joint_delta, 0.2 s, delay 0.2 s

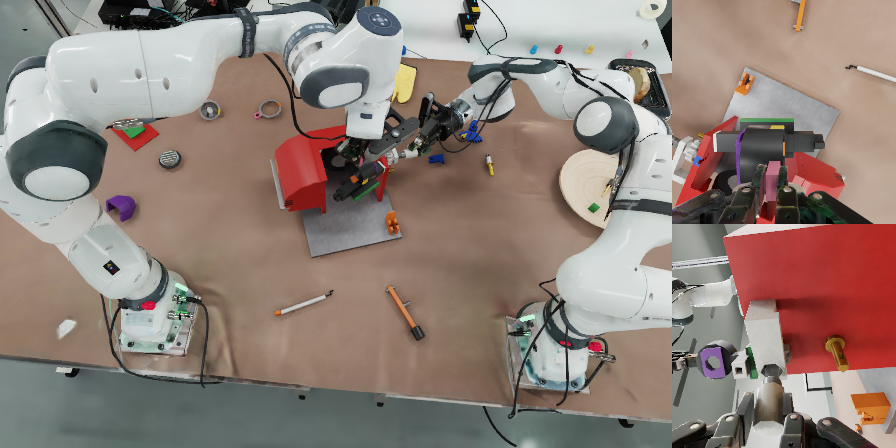R joints -9 59 31 -86 46 81 -41, 430 -138 169, -75 66 5, -7 0 -100, 24. L joints -39 3 -27 -103 3 105 71, 259 16 356, 2 3 -100, -70 72 1, 10. Camera -283 28 1110, 44 3 -90, 9 -100 1

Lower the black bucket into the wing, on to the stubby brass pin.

R500500500500500500500476 L500492498424498583545490
